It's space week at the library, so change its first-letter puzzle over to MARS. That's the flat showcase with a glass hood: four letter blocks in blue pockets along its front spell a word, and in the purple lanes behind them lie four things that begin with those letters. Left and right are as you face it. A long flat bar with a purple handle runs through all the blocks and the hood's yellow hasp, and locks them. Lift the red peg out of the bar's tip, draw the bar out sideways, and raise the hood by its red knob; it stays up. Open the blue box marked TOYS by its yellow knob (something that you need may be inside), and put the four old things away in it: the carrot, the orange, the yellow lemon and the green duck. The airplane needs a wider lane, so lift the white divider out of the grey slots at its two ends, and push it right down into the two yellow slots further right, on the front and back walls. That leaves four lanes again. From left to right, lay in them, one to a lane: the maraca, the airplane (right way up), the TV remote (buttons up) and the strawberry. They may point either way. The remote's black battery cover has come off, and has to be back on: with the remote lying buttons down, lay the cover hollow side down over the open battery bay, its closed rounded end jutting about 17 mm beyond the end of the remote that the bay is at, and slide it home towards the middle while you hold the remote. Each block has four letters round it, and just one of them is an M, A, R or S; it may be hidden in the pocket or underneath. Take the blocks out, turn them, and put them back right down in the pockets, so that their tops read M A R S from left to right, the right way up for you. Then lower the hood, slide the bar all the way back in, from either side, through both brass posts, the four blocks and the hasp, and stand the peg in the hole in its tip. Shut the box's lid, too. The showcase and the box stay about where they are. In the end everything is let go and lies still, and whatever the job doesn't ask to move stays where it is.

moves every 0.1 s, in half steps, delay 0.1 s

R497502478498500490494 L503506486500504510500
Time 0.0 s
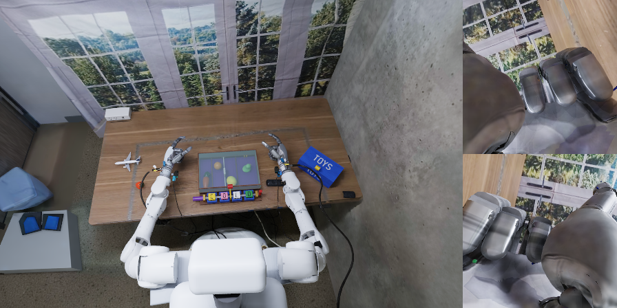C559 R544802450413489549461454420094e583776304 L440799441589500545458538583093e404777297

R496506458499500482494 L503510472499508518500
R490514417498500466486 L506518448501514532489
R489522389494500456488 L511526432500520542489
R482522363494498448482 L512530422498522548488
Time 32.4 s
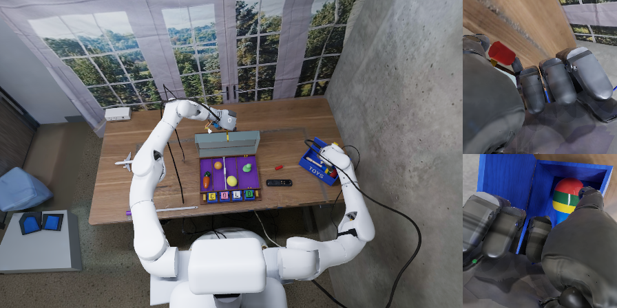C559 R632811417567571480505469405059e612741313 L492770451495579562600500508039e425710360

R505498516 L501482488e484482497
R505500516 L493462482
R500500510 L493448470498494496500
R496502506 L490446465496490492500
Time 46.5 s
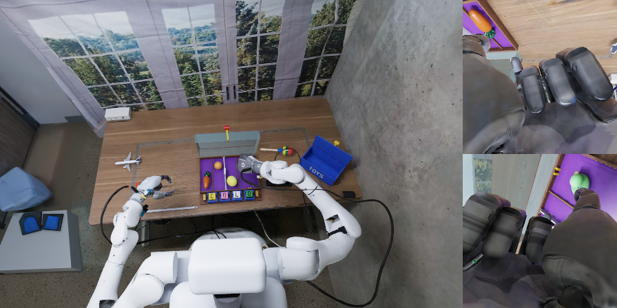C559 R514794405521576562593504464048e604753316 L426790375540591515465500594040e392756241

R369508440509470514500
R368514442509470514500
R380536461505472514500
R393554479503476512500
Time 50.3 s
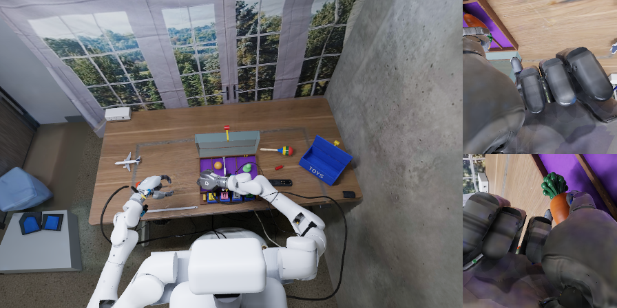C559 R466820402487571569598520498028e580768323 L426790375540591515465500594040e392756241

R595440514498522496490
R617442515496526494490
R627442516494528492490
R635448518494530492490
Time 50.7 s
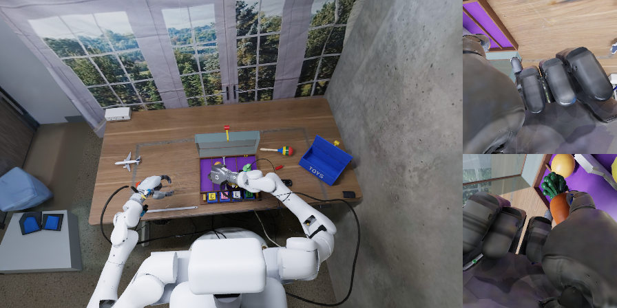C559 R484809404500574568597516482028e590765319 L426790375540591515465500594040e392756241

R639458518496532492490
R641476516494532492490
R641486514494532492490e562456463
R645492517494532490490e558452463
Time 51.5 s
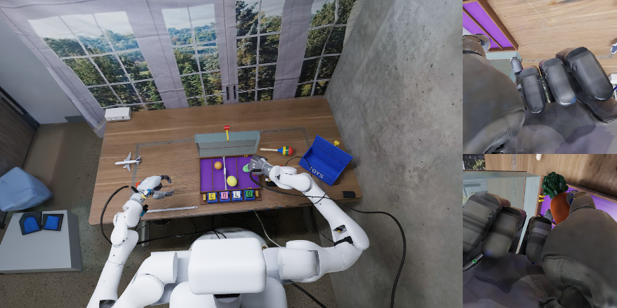C559 R538801409535579551581502441028e611750305 L426790375540591515465500594040e392756241

R647498515492534490490
R647498515492534492490
R645498515492532492490
R648498513492534490490
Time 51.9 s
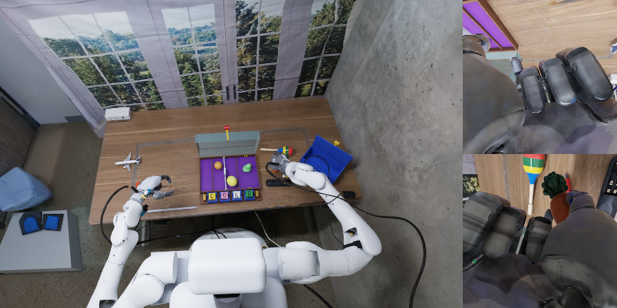C559 R566801411550579536565494424028e616742300 L426790375540591515465500594040e392756241

R646498513492534490490
R643500515492532492490
R643504515492534492490
R643506515492534492490e493508512
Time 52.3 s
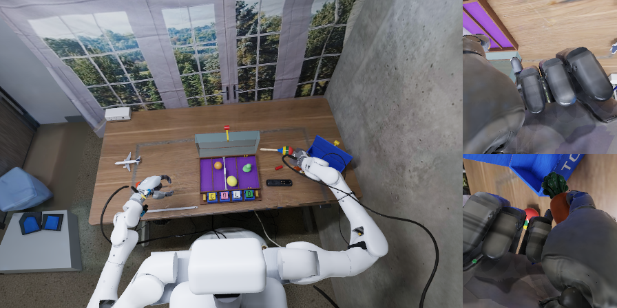C559 R595803413561577519545485412028e618738299 L426790375540591515465500594040e392756241

R639510516494532494490e491514520
R627514518494532496490
R623514516494530494490
R591512514496522496490
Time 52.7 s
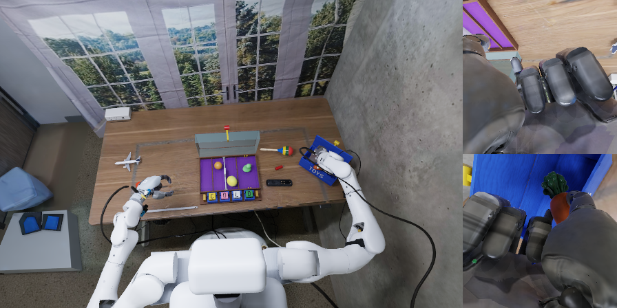C559 R623806415568573500524478406028e617739303 L426790375540591515465500594040e392756241

R566506511498516498490
R530502509500508500490
R508498506
R498498504
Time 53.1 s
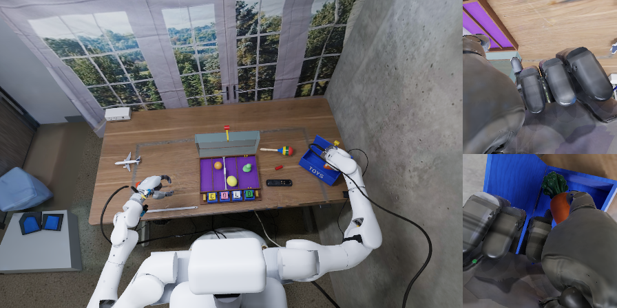C559 R634808416569572492514475404028e616739307 L426790375540591515465500594040e392756241

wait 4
R504512504
R508524508
R508548506
R504564506
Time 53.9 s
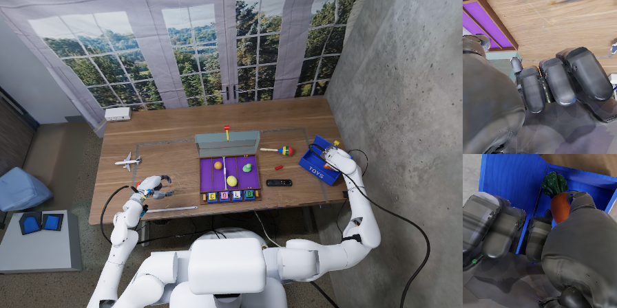C559 R635811418569572493514476404028e615740308 L426790375540591515465500594040e392756241

R502570502
R502568502
R502554502
R500540502
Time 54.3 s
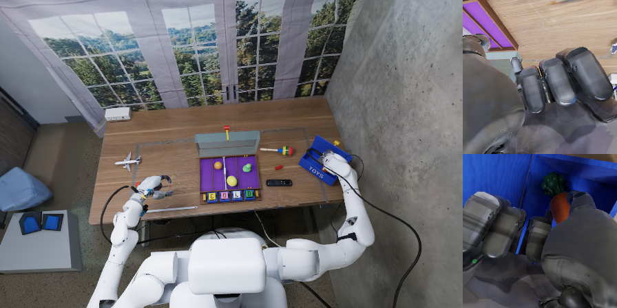C559 R636825419569572492514476404028e612745309 L426790375540591515465500594040e392756241

R500520502498500500518
R500506500500500500518
R500500502500500500515
hold
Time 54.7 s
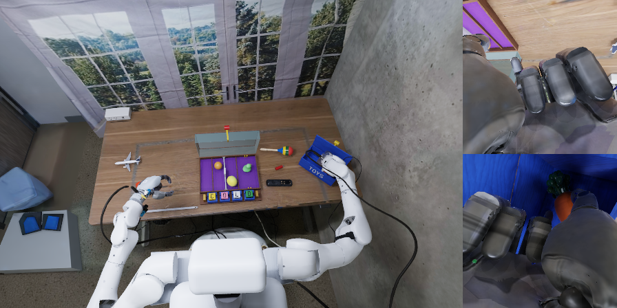C559 R636827419569572492514476404039e611746310 L426790375540591515465500594040e392756241

hold
hold
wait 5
R498474496
R496450494
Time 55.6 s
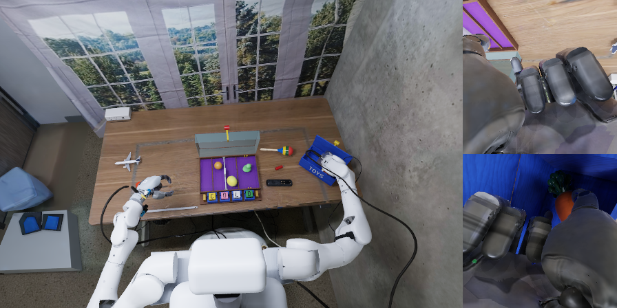C559 R636827419569572492514475404040e611746310 L426790375540591515465500594040e392756241

R498422498
R498412496
R488422495502500502500
R478436495502500504500
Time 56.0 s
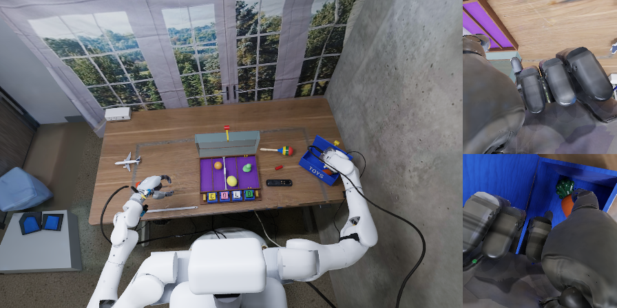C559 R634813417568573491514475404040e614742308 L426790375540591515465500594040e392756241

R448468494499498514500
R422490492499498522500
R390504489499498530506
R368510488498498534506
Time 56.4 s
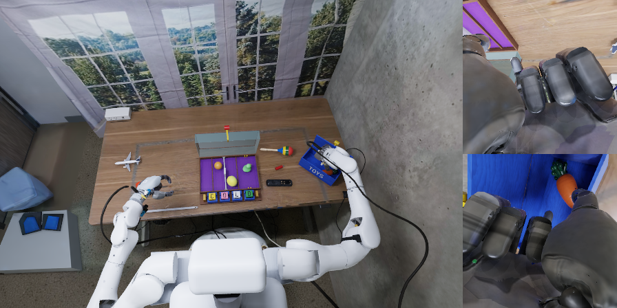C559 R622808416559580491517476404042e615741307 L426790375540591515465500594040e392756241

R361512486498498536506
R361512486496498538500
R361512486496498540505e488524495
R360510488498498538500e486526493
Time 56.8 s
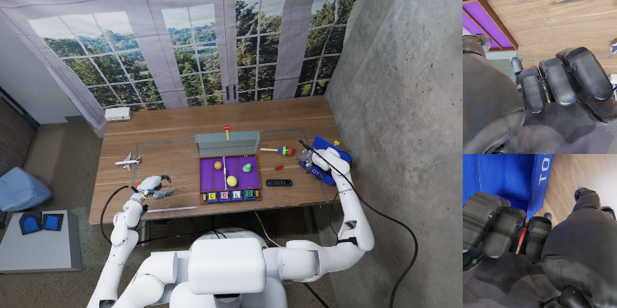C559 R590810413532594489525481405049e612748306 L426790375540591515465500594040e392756241

R361514484496498536505
R357518479496498538500
R357516481496498540505
R357514481496498540500
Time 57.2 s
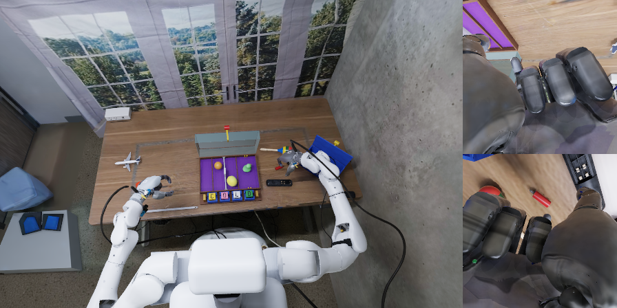C559 R566812410510599487530485406054e608754305 L426790375540591515465500594040e392756241

R357514481496498540505
R355514479496498540500
R355516479494498540505
R355514479494498540500e458540496
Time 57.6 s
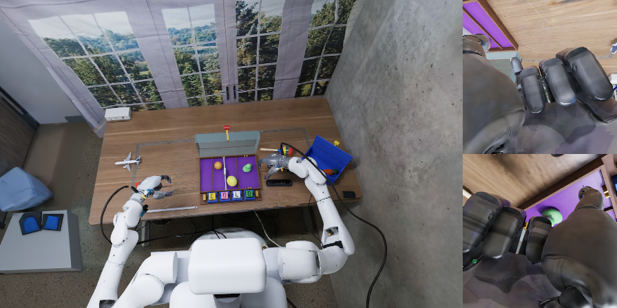C559 R538814408482597485534492406059e600763305 L426790375540591515465500594040e392756241

R363514482496500538505e458536498
R373516480496498534500
R401516483495498526500
R427510487495500520500
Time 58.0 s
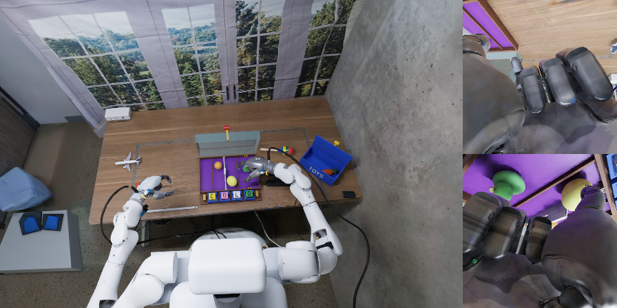C559 R512817405459590483536499407064e592770304 L426790375540591515465500594040e392756241

R462502496497500512500
R486502497
hold
hold
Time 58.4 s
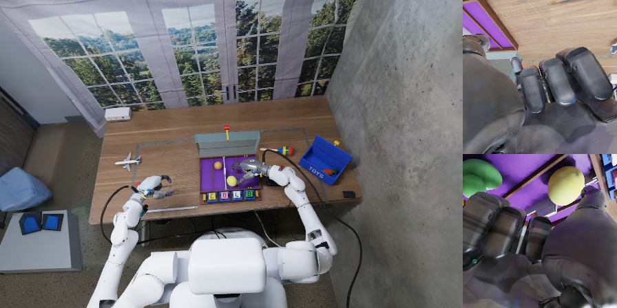C559 R505818403453587481536499407064e589773304 L426790375540591515465500594040e392756241

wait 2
R488512495500508500500
R476528489500514500500
R475540481500512500500
R479546481498508500500
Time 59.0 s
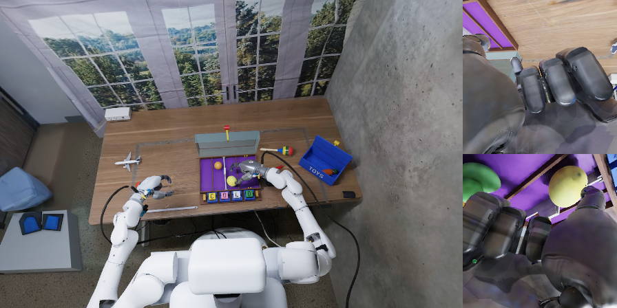C559 R503821403453587485530500405064e587775301 L426790375540591515465500594040e392756241

R489542487
R496536492
R502522496500500500460
R500510498500500500460
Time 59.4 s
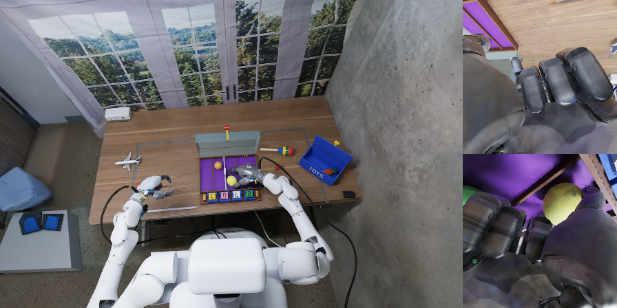C559 R501828402452586486528500404054e585776299 L426790375540591515465500594040e392756241

R500504498500500500460
R502504498500500500460
R502504498500500500460
R502504498
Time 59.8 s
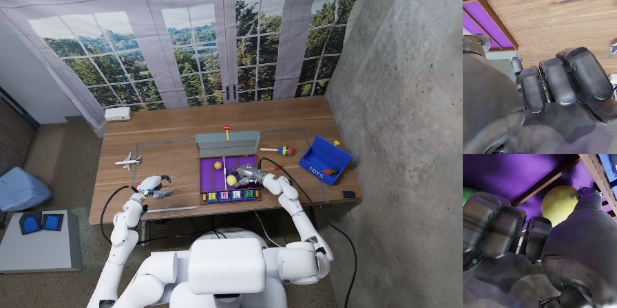C559 R501828402451586486528501404054e585776298 L426790375540591515465500594040e392756241

R502504498
R502504498
R502504498
R502504498
R502504498
R502504498
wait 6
R502480500
R502456500
R512432507502500498490
R519412517508500496490
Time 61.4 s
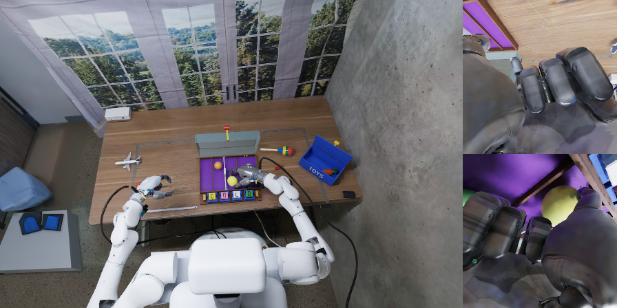C559 R502824400454587484528498404054e587775298 L426790375540591515465500594040e392756241

R549406526517498489490
R571406531519496485490
R594410536523496479490
R606412541525494475490
